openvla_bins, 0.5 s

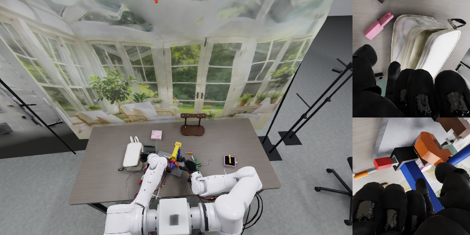R 35 357 1213, -84 11 54, -30 74 -61, 28, tips -18 -132 206, -7 -162 199, -10 -118 108, 4 -116 106, 15 -113 97. L -235 348 1255, -5 69 72, -75 -50 43, 31, tips -18 139 198, -6 165 187, -8 128 111, 4 125 96, 20 119 86. Camera 1268, -1 -65 -76

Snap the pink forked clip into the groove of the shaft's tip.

128 128 128 128 128 128 77 128 128 128 128 128 128 128 128 128 128 128 128 128 128 128 127 136 137 128 128 128 92 128 128 128 128 128 128 128 128 128 128 128 128 128 128 128
